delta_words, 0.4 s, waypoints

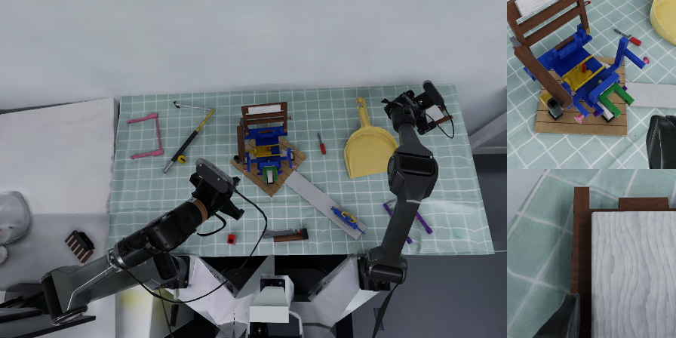R 509 1012 507, 62 74 28, 41 0 -91, 99. L -92 731 198, 48 65 59, 77 0 -63, 0. Camera 1062, -6 95 30, 100 6 0

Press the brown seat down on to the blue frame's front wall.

R right 3 down 4 away 3 tipaway 0 close 54 L right 0 tipaway 0
